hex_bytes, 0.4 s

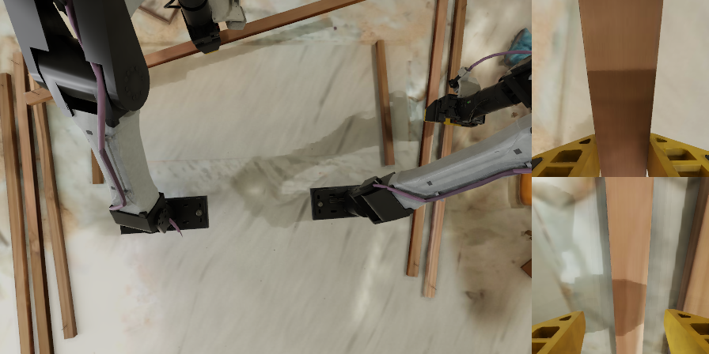R 524 625 192, -1 100 -1, 99 1 -14, 52. L -129 554 365, 0 100 1, 32 1 -95, 27. Camera 674, 3 100 4, 100 -3 0

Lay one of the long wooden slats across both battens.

800800800800800800719B106F8A147FF7FDA3DFFF
